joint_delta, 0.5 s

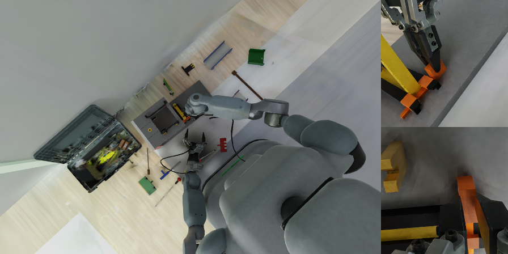R joints -42 78 -16 69 135 37 66, 399 -28 31, 0 16 -99, -100 9 1, 11. L joints 78 -63 8 -73 18 -30 -4, 309 9 90, 65 -71 -28, -75 -54 -38, 101. Camera 294 68 1283, 4 -4 -100, -68 -74 0

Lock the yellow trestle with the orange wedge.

R505507497491501496501522
